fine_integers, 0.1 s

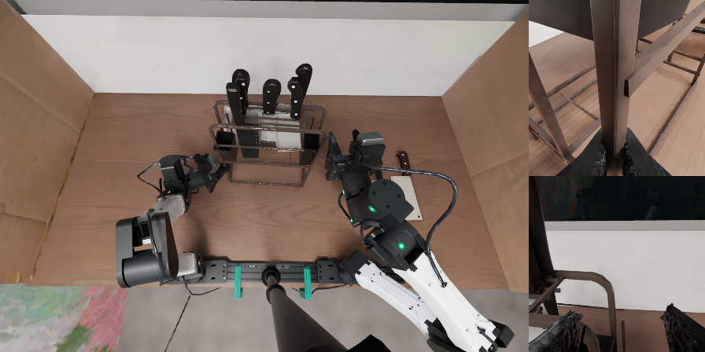R 278 -144 435, 99 11 -2, 11 -99 1, 47. L 334 157 141, 52 -81 -26, -84 -54 0, 11. Camera -8 39 895, 38 -1 -93, 0 -100 1
27750,-14388,43471,-21891,-1390,-21502,4691,33371,15667,14055,18589,-10180,14221,1094

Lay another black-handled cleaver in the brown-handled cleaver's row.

27862,-12295,44774,-21794,-300,-23092,4800,33279,15572,13734,18582,-10084,14070,0
